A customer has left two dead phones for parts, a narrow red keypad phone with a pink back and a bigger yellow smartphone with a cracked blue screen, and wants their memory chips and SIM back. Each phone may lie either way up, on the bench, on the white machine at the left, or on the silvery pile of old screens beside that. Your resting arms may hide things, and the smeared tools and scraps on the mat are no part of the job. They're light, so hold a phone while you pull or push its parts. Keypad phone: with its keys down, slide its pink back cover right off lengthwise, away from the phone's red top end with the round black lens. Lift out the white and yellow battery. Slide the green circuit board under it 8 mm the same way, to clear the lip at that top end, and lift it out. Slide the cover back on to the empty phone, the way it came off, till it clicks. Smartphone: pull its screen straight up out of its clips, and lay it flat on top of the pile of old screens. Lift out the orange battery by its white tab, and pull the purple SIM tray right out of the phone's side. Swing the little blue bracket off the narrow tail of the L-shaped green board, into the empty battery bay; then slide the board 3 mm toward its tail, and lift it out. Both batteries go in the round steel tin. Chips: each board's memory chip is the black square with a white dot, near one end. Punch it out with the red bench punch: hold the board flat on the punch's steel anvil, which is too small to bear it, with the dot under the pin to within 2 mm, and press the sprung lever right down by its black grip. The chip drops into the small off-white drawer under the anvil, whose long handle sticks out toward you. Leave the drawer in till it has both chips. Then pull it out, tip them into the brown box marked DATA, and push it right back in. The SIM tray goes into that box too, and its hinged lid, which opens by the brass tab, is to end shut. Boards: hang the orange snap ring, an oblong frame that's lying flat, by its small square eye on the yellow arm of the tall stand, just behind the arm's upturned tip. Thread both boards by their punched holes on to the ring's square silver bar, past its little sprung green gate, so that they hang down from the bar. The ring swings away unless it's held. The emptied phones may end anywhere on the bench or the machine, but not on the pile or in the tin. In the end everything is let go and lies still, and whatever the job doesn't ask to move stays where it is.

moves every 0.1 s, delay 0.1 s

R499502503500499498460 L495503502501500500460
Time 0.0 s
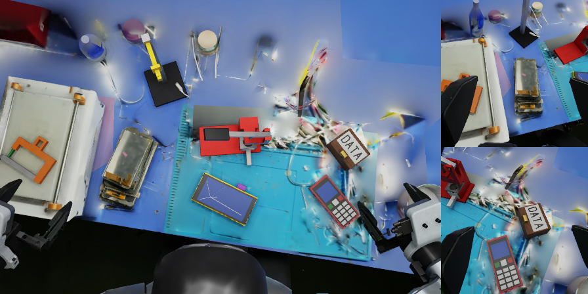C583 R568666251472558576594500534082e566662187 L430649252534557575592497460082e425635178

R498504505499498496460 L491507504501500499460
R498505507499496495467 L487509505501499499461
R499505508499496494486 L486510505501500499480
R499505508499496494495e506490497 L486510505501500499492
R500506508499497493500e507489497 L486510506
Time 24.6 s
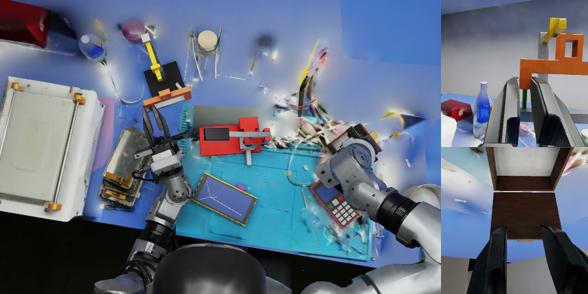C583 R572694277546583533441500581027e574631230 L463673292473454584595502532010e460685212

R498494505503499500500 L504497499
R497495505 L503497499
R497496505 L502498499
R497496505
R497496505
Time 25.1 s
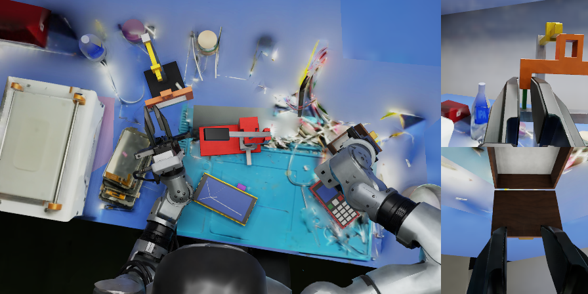C583 R572694277546582533442500581027e574631230 L464672292473453584595501531010e460685212

R497496504
R497496504
R498496504
R498497503
R499497503
R499497503
R499497503
R499497503
R499497503
R499497502
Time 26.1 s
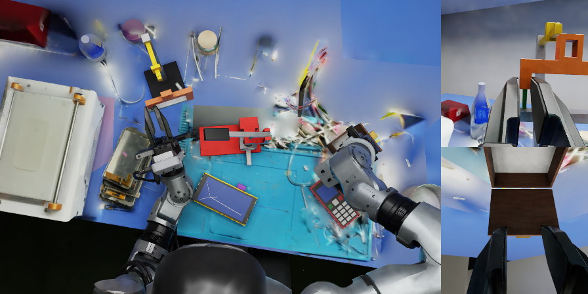C583 R572693278546582534441499581027e574631230 L464672292473453584595501531010e460685212

R499498502
R499498502
R500498502
R499498502
R499498502
R499498502
R499498502
R499498502
R500498502
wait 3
L499493501499499500491
L499485501498498499491
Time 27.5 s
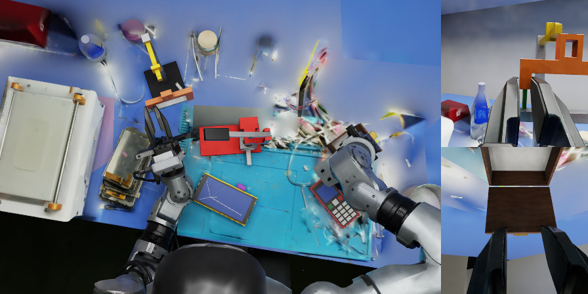C583 R572693278546582535441498581027e574631230 L464672292473453584595501531010e460685212

L498483503498498499491
L497485505
L496492507
L496496508
L496498506
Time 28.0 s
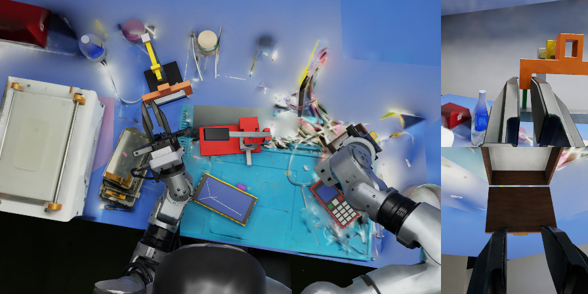C583 R572693278545582535441498580027e574631230 L463666293471454584595499532010e461685211

L497501504
L498502502
L498501502
L498500501
L498500501
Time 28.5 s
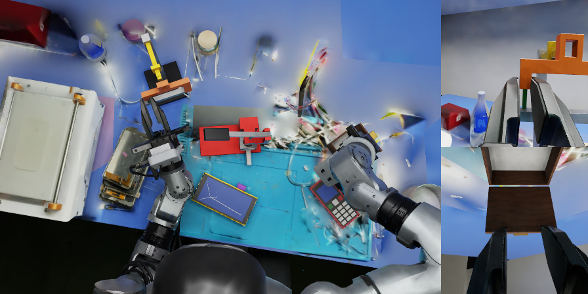C583 R572693278546582535441498580027e574631230 L463666294471455584595500532010e461685212

L498500501
L498500501
hold
hold
L498500501
L498500501
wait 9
L500500502
L499500503500499500491
L498500504
L497500504
L498501504
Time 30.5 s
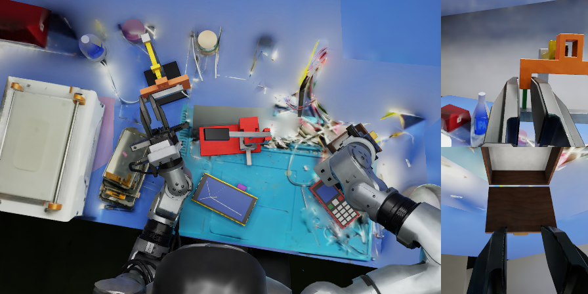C583 R572693278546582535441498580027e574631230 L462666296471455584594500533010e461685214

L498501504
L498501505
L497500506
L498499505
L497500505
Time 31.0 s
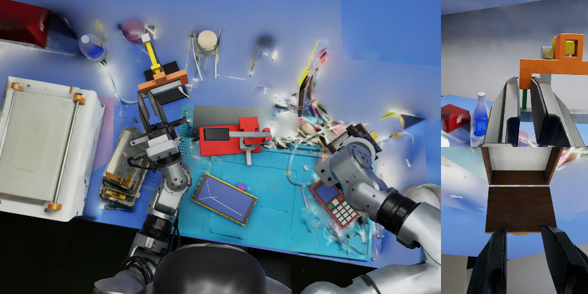C583 R572693278546582535441498580027e574631230 L461666298471455584594501533010e461684216

L497499506
L498499505
L499499502
hold
hold
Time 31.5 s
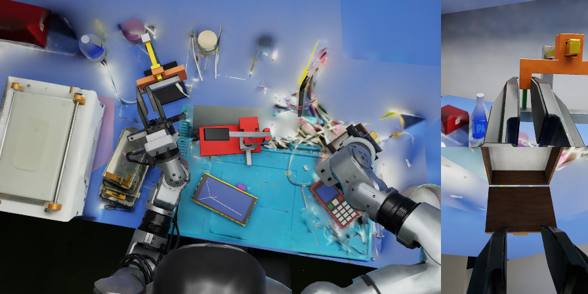C583 R572693278546582535441498580027e574631230 L461666300471455584594500533010e460684217

hold
L499501500
L500503500
L500503500500500500515
L500501500500500500515
L500500500500500500512
hold
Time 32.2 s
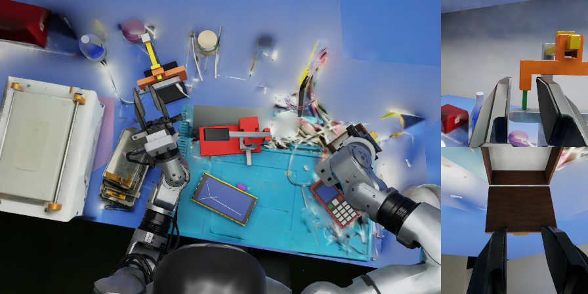C583 R572693278546582535441498580027e574631230 L461667300471455584594500533023e460684217

hold
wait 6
L502503494
L504505489
L506506487
L507502491
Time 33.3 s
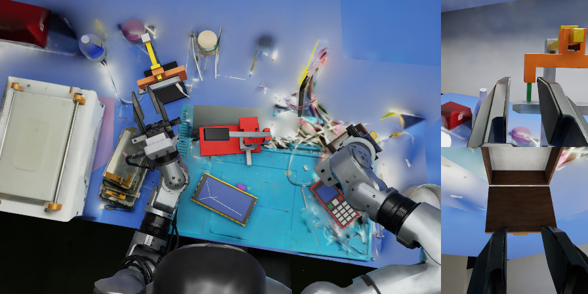C583 R572692278546582535441498580027e574631230 L461669297470456585594501534023e460684216

L506502493
L505502492
L506504491
L506503491
L506503492
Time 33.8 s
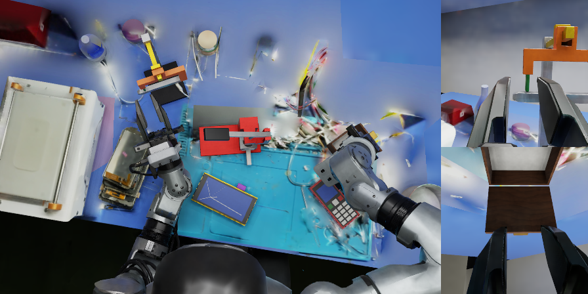C583 R572692278546582535441498580027e574631230 L462670294470455584594501534023e461685213

L505503493
L505501495
L504501497
L503501498
L503500499
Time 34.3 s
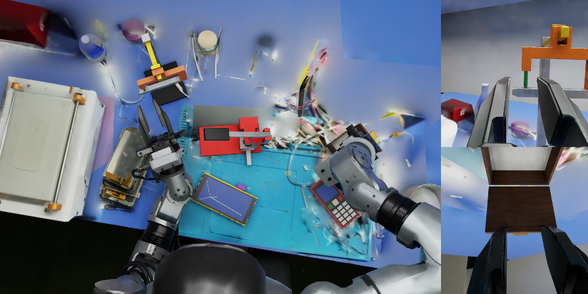C583 R572692278546582535441498580027e574631230 L463670293471455584594500533023e461685212

L503500499
L502501499
L502501499
L502501499
L503501499
L503501499
L502501499
L502501499
L502501499
L502501499
L502501499
L502501499
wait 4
R495500496497495500500 L503502497498505502500
R490499493495490501500 L506505494496510504500
R485499490493486502500 L508506493495513505500
